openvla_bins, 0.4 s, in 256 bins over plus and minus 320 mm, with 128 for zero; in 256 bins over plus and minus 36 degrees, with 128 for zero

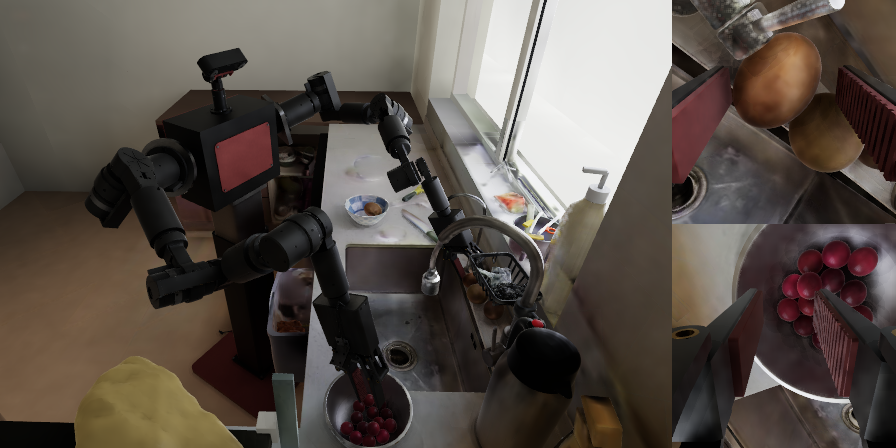R 64 322 760, 27 89 36, -78 -2 63, 31. L 395 154 1166, 46 84 29, 55 -1 -84, 63. Camera 824, 0 -82 -57

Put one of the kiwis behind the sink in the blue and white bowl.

128 128 128 128 128 128 100 129 129 128 129 128 129 170
